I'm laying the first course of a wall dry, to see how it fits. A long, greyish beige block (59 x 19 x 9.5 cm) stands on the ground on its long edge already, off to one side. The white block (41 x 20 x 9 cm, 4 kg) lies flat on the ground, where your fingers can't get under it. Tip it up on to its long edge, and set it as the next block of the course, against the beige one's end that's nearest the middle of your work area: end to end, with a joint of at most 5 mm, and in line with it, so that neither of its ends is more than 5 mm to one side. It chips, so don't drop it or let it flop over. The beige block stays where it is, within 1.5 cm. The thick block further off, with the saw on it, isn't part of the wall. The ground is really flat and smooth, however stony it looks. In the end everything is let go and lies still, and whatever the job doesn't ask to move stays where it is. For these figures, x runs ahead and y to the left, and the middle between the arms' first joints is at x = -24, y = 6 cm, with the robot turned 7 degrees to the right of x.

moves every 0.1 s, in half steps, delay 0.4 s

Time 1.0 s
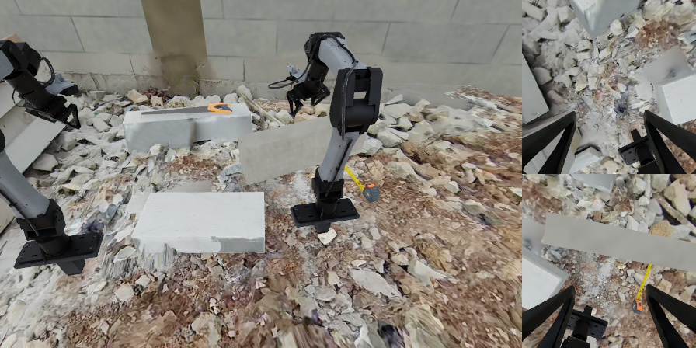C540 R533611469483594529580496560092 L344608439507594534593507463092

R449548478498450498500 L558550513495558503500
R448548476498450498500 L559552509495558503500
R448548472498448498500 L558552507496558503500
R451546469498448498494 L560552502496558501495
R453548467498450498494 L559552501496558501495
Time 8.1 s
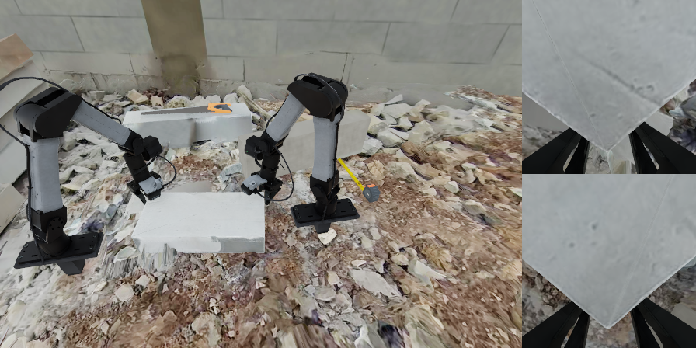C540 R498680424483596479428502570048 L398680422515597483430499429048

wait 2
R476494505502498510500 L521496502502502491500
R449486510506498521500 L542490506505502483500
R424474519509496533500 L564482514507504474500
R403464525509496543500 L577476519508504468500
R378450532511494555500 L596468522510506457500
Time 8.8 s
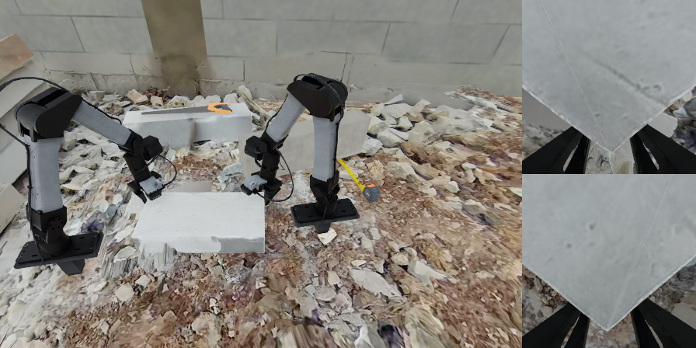C540 R498680424482596480429501570048 L399680423516597484430500428048

R351436540513492567500 L618458528512508449500
R335422541513490575500 L632446529513510440495
R319408542514488583500 L644434529513512434495
R314398541511488587500 L648424528511512433500
R310388538510488590500 L652414527511510431500
R305380534508486592500 L656404526510510427500
R300370531507486597500 L660394523510510425500
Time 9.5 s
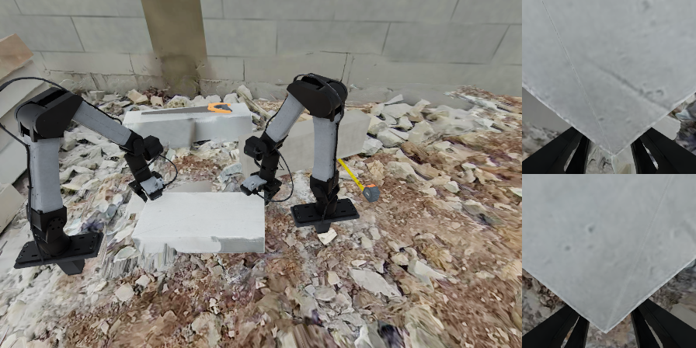C540 R498680424482596480428501569048 L400680423517597484429501429047

R298364530505486599500 L662388523509510423500
R295358526504486601500 L663380521509510421500
R295354524504486601500 L663378521509510421500
R295350524506486603500 L665376518511512420500
R296344520506486603495 L664370516515510420500
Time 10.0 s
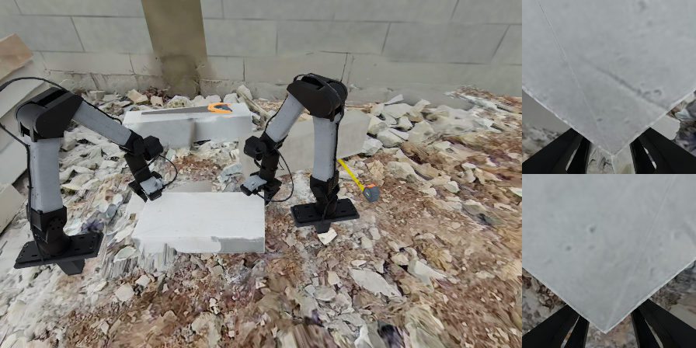C540 R497680424482596480427500568049 L400680422517597484429501430046

R296338520508488604495 L664366514517510421500
R296332520509488606500 L664364513521510420500
R294330520512490610500 L664364513523510420500
R296328518513490609500 L664364513525510420500
R296324518514492611500 L664364513527510421500
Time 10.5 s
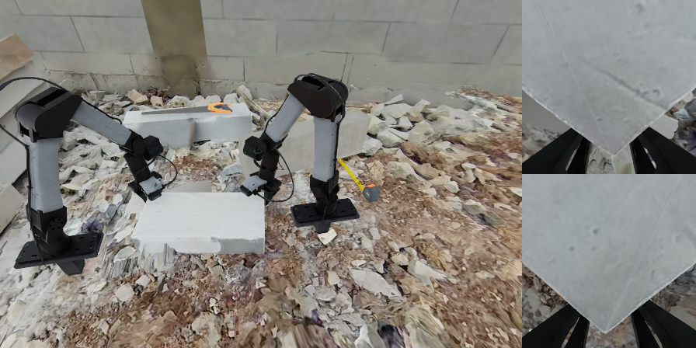C540 R498679422482596480426500567047 L400679422518597484428501431046

R297322514514492611500 L664362513527510421500
R298318511512490612500 L664362513529508421500
R300316509512490614500 L663360511529508419500
R299312505514488613500 L663360511531510418500
R301308503515488615500 L663358511531510418500
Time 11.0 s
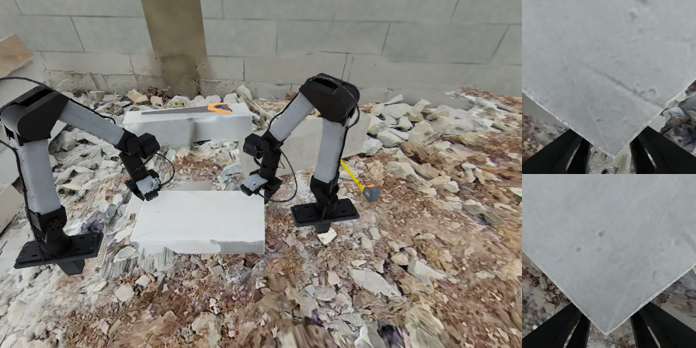C540 R497675420479596483424495565046 L400675419519598489426507433045

R302306500514486613500 L666358514532512416500
R306304498513486616500 L664356514534512416500
R307302495513486616500 L662356515534512416500
R309302491513486616500 L660356513537514417500
R312300488512486614500 L660356513537514417500
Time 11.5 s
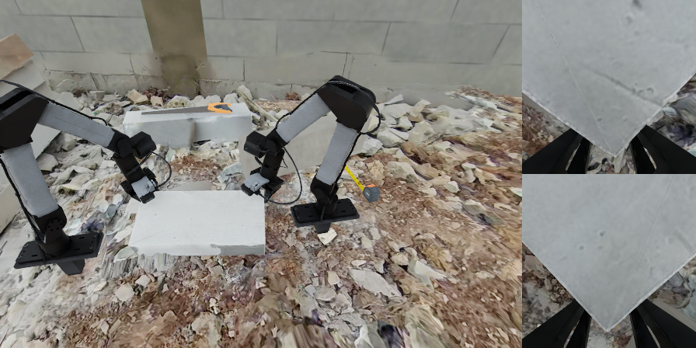C540 R497670416475596489424488563045 L400670415519598497426512434046

R315300484512486614500 L657356512537514417500
R319298481510486614500 L657356512537516417500
R322298476510486612500 L655356510537516417500
R326298473508486613500 L654356506536516415500
R330302466508486611500 L649360501535516418500
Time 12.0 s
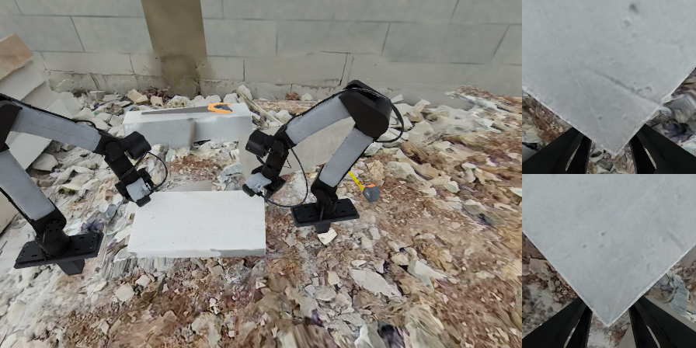C540 R497665412470595494423479561045 L400665410521598506426519436046

R335306459503486609500 L646364496533518418500
R342310454501488606500 L643368490531518420500
R347314449498488604500 L639372483529518421500
R354320443497488600500 L636374477528520423500
R359326438495490597500 L631378472526520424500
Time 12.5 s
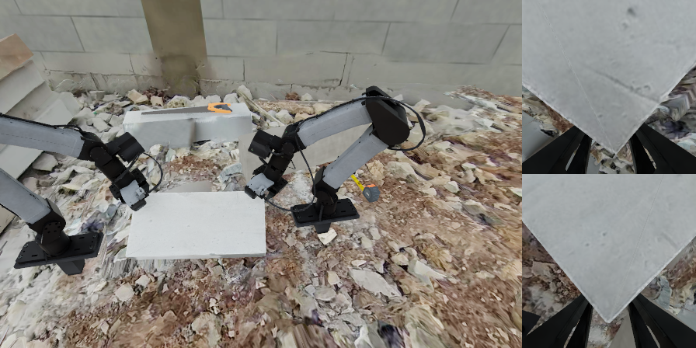C540 R497660408463593500423470556045 L400660405523596516425528440046

R367334437494492593500 L628384467522520426500
R373342433491492589500 L623388463520520427500
R380352430488494586500 L619392460517520429500
R386362429485494580500 L615398455515520430500
R394372427484496574500 L611404452513520432500
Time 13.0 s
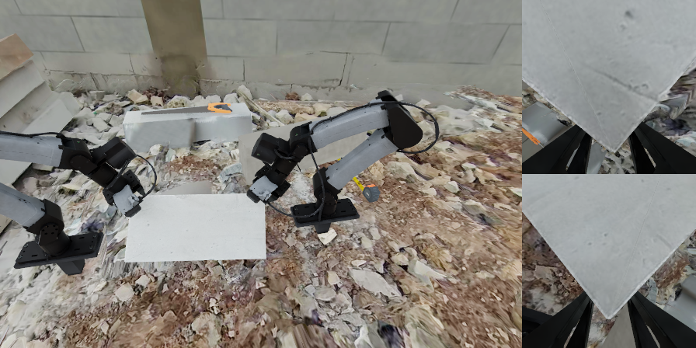C540 R497655402457590505423460550045 L401655400527592528425538446046

R402384426483498569500 L606408448512518435500
R410392424484498564500 L601412445508518437500
R416402425483498560500 L597418442506518440500
R422410428484500554500 L592424441504518440500
R429420430485500550500 L586430440503516442500
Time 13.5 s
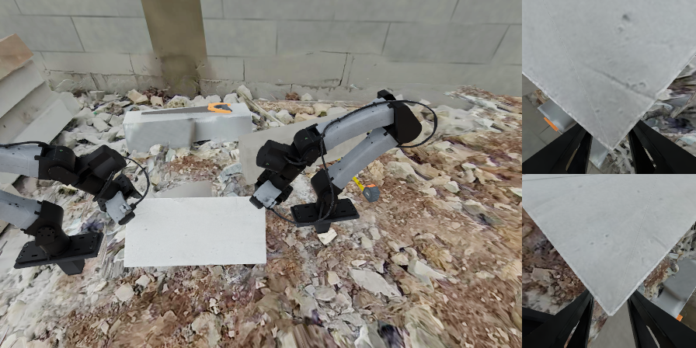C540 R497651396450586512424450542045 L401651394532586539425548454045

R436430433489502545500 L580436439499514445500
R442438436490502541500 L575442438498512449500
R447444439491502538500 L571446437496512450500
R450452443493502536500 L567450436497512452500
R454456442494500534500 L563456435495512454500
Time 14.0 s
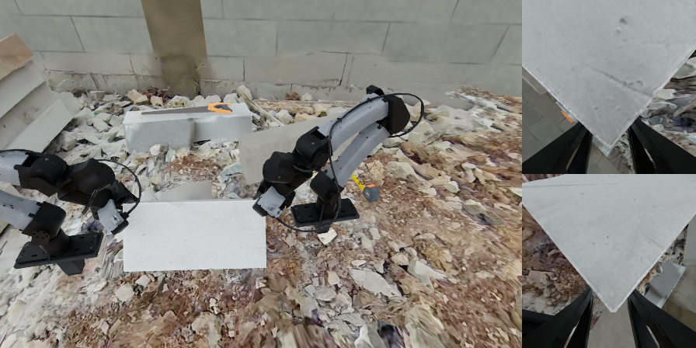C540 R497648390444581518426441533045 L401648388538579548426557464045

R456462443496500531500 L558460433493512456500
R459468447498500529500 L554464434491510457500
R459472449499500527500 L550468435490510459500
R462476454501500526500 L547472440488508462500
R463480456503500524500 L544476442489508463500
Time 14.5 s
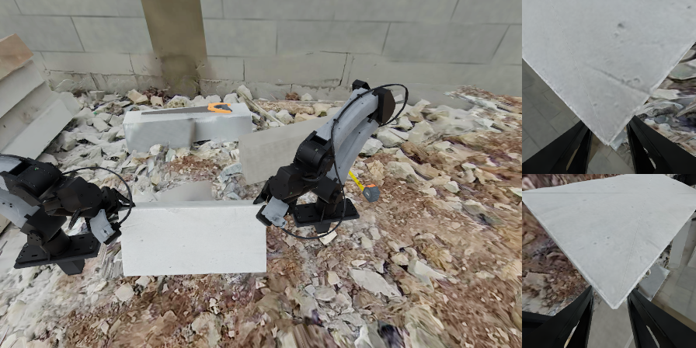C540 R497646383439576521427436522045 L401646381544572554426563476045

R464484460505500524500 L540480445489508467500
R466488464504500522500 L539482448492508469500
R465490468506500521500 L535486450490508471500
R466494470506500521500 L534488455490508471500
R466496474508500519500 L532490457491508473500
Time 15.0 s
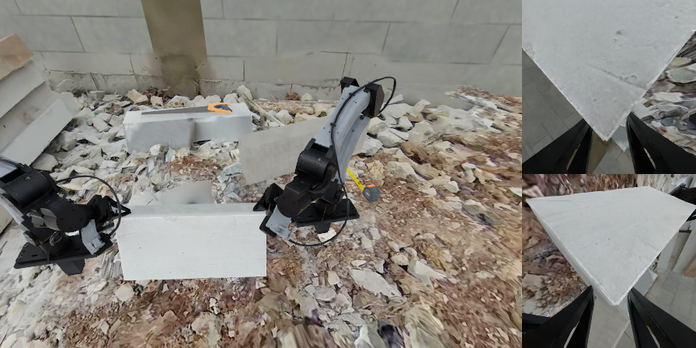C540 R497645377435573523427432511045 L401644374552566554427568488045

R467498478508502519500 L531492459491506475500
R466498484508504519500 L530494466491504477500
R500500500500500500500 L500500500500500500500
R500500500 L500500500500500500500
R498496513 L504496509
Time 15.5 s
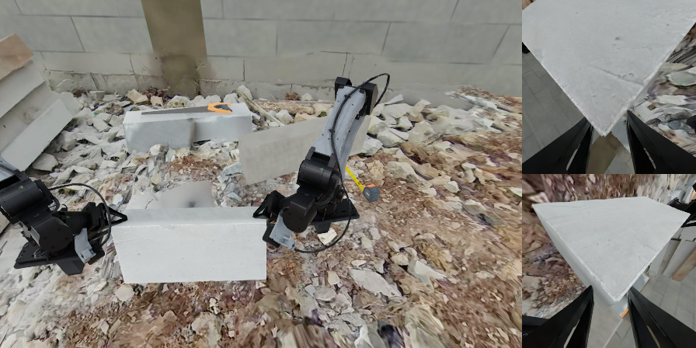C540 R497645371433570524428430501045 L402644368559562552428569498045

R499498515 L504496511
R499500515 L504496509
R498498511 L505494505
R495492507 L509488502501500494500
R493488504 L509484504502498491500
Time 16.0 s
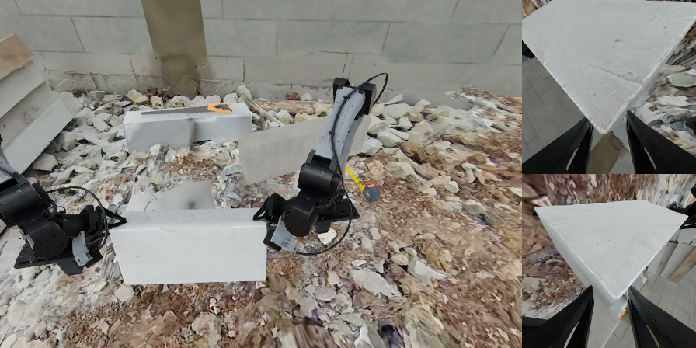C540 R497645369432570524428430500045 L402645367560562551428569500045

R493488504 L509484502502500491500
R493488504 L509486502502498491500
R494490501 L509486502502498491500
R494492501 L507488503503498493500
R496494499 L507490503501500494500
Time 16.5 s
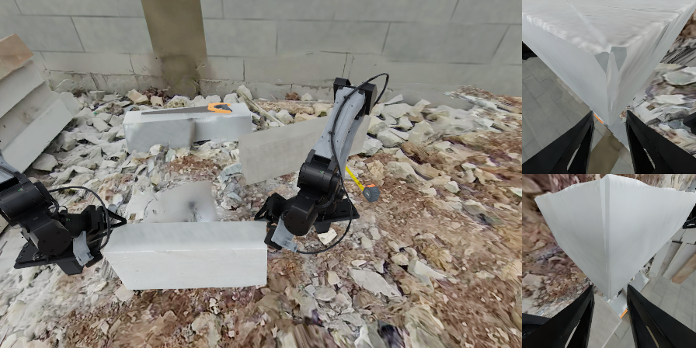C540 R498646371434571525427432500044 L401646368558564550426567500044

R496496499 L504494501
R496496499 L502496502
R496496499
R498496498
R498496498
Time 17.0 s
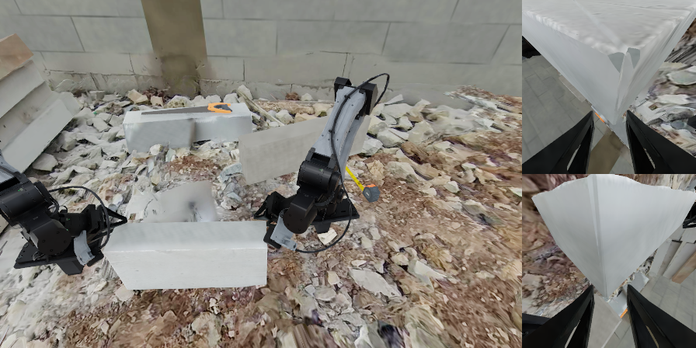C540 R498645371434571524427432500044 L402645368559562551427569501044

R498498498
R497498496
R499498496
R500496498498498502506 L500498500494492501506
R502496500498498502506 L500496500488488502506
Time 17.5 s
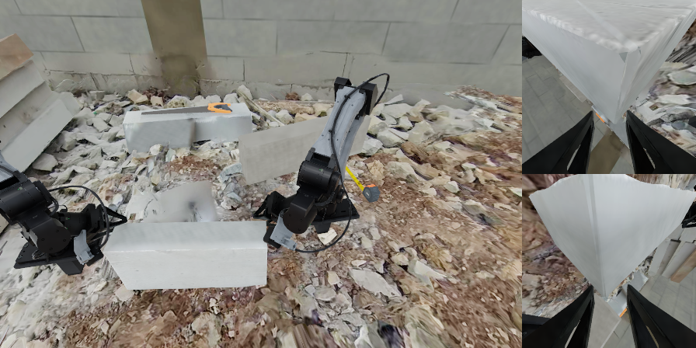C540 R497645371433570525427431500044 L402644368560562551427569501044

R504494501 L496494499478476504500
R509496504 L491490494469470508500
R509496506504498497500 L488490492461466510500
R512496510 L484492489457462510500
R514496507 L479494488457460510500
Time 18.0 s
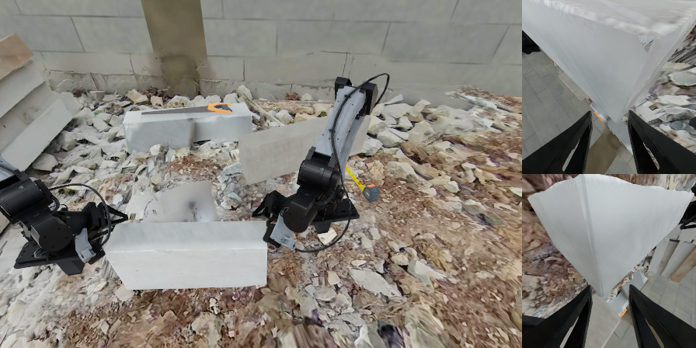C540 R497644371432570524428430501050 L402644369558562552429570496049

R513494506501500496500 L477494484458460512500
R513492504 L475496485458460512500
R513492504497502496500 L472496483458458514500
R513494504497504496500 L470494481458458514500
R515494503497504496500 L468494482458456516500
